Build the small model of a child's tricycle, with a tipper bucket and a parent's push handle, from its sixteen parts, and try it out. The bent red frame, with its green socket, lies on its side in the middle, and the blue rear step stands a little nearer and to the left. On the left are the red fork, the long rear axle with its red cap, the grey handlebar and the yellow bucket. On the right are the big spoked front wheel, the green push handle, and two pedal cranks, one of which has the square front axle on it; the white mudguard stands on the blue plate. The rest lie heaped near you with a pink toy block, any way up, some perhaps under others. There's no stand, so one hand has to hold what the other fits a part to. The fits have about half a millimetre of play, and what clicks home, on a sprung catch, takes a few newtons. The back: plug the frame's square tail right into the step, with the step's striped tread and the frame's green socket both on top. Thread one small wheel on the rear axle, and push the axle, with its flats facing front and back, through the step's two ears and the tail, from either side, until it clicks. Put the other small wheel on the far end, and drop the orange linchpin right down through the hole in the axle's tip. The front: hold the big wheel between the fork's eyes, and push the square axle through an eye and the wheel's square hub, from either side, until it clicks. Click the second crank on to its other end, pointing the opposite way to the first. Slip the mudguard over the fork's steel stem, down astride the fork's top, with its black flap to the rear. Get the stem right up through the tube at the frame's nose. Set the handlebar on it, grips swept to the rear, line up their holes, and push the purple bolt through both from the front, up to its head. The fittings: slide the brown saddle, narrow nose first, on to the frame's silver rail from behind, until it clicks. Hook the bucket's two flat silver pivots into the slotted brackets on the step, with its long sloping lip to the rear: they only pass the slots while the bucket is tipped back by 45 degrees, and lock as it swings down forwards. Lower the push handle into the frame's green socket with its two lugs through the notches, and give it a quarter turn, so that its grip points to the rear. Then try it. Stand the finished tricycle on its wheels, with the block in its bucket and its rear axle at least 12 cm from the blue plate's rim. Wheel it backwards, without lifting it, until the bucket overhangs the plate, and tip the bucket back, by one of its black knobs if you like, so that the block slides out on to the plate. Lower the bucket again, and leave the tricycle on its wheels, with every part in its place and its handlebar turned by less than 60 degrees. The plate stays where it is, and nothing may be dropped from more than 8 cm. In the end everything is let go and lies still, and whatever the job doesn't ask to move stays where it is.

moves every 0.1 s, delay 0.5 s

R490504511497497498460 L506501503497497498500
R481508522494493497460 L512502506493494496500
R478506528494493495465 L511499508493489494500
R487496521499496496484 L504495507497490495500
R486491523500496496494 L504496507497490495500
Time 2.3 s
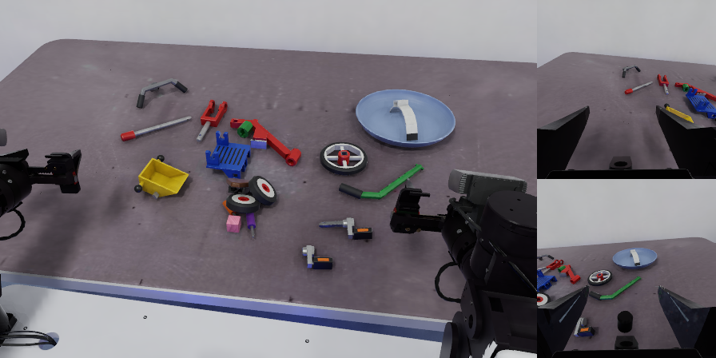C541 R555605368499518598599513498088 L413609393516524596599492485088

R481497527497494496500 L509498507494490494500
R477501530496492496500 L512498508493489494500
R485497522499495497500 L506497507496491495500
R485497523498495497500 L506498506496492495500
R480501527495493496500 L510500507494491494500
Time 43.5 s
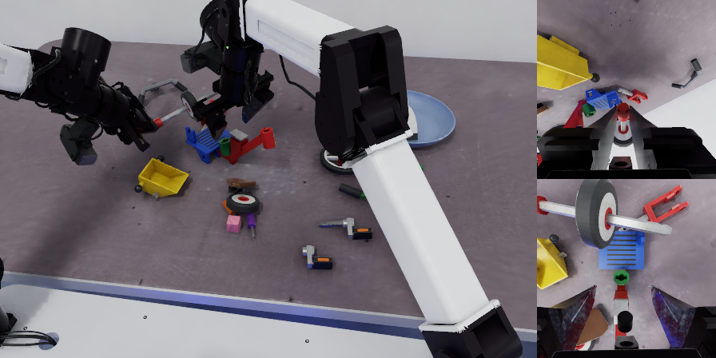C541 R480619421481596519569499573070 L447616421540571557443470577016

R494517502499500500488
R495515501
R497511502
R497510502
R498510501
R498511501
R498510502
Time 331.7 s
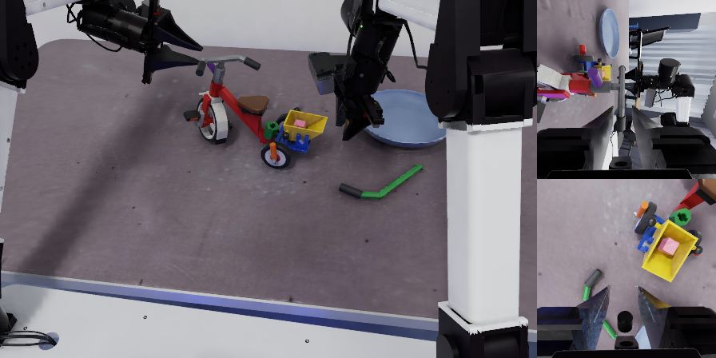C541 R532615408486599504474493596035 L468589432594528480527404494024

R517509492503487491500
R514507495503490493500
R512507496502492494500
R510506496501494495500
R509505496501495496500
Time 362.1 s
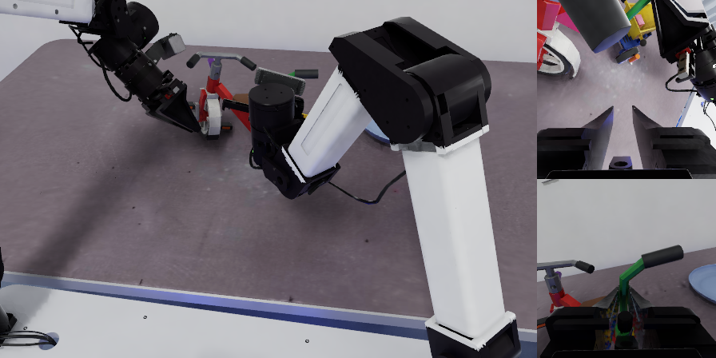C541 R501603429512507599596525487010 L466612411562577487549448430024

hold
hold
hold
R499501500499499500516
R499501500499499499516
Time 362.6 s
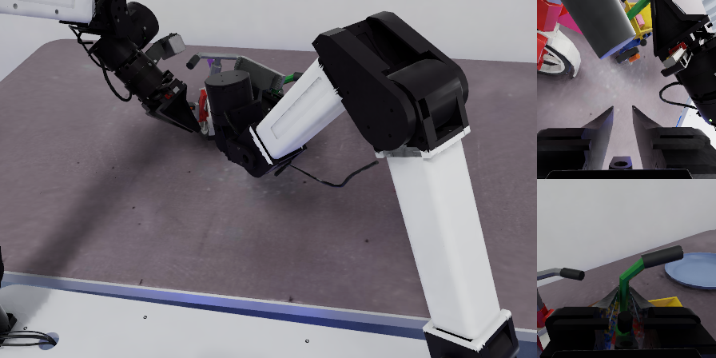C541 R502603429534514593589526463010 L466612411562577487549448430024

R499500501500499500512
R498496502
R499496501
R499497501
R499498501
hold
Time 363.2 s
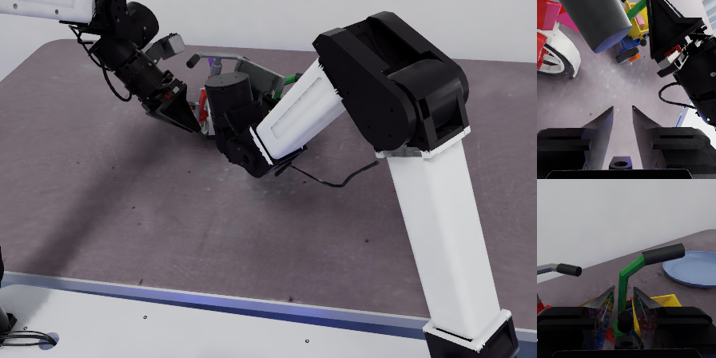C541 R502604429534515593590524463024 L466612411562577487549448430024

hold
hold
hold
hold
R498499494 L492488505497498497513
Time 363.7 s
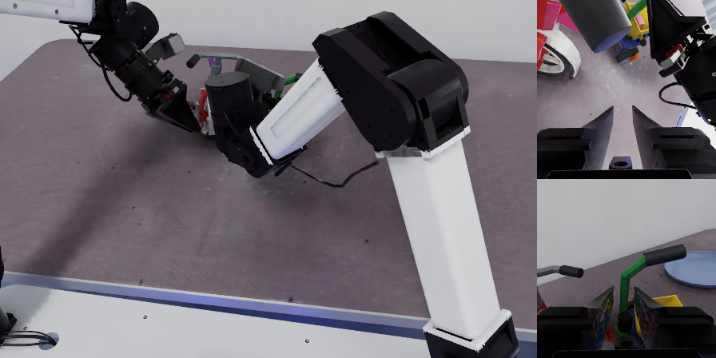C541 R502604429534514593590526464024 L466612411562577487549448430024

R496498488 L484476510494495494513
R496498485 L481473511493494493507
R495497482 L483473510490494492500
R497498480 L484472511488493491500
R499499485 L488480507491494493500
R501500493 L490482507491494492500
R502500497 L491479511489493490500
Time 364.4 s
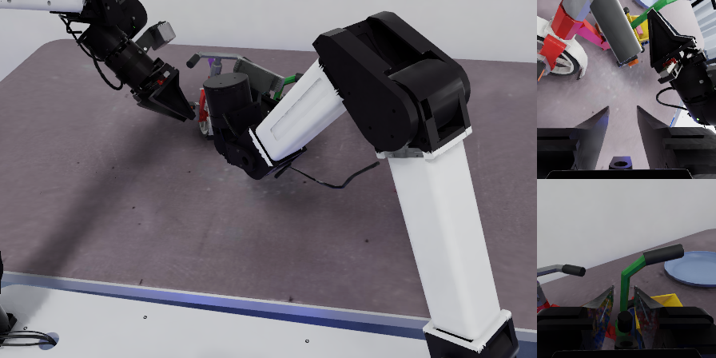C541 R500603426533514593590526465024 L462605415568573487550442435037

R503500498 L491477514487491489500
R503500498 L491479513486490489500
R503500498 L496483511486490488500
R502500499 L498486512486490488500
L500492507491494493500
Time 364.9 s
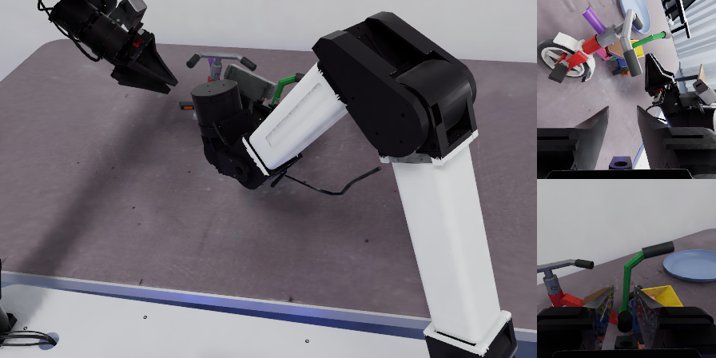C541 R498602421532514594590526465024 L456594421579560486546427450037

L502495507491494493500
L504496509489493492500
L503498509491493493500
L502501507493495495500
L504502505495496496500
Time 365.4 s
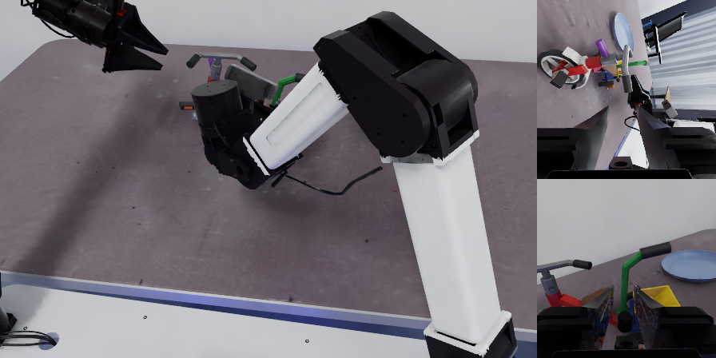C541 R499602421533514593590526464024 L454587427590542488538412472037

L505502505495496495500
L506503505495496496500
L506500505496496495500
L504499504497497496500
L502498502499498498500
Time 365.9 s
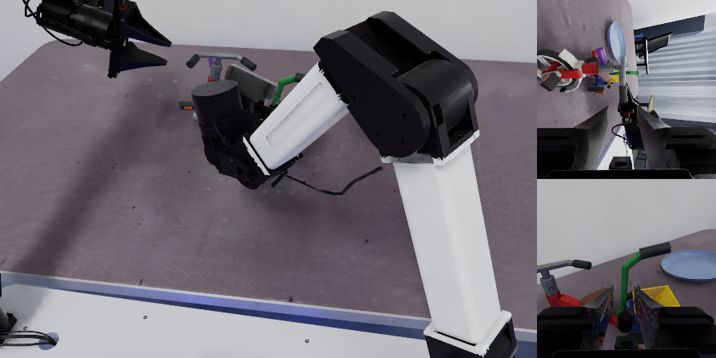C541 R499602421533514593590526464024 L456587430594533491531406485037

hold
hold
hold
hold
hold
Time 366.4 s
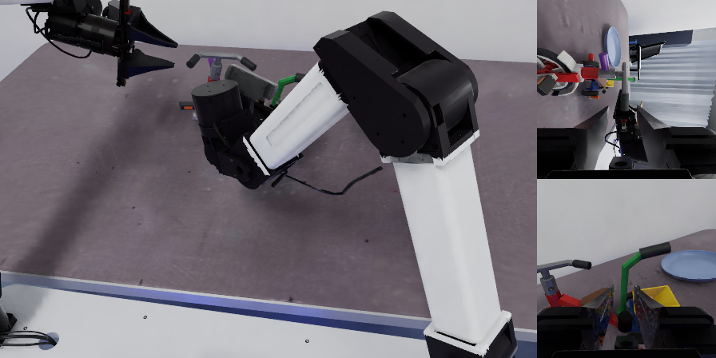C541 R499602421533514593590526464024 L458588432596527494527404493037

hold
hold
hold
L508502500
L514504499501499500500
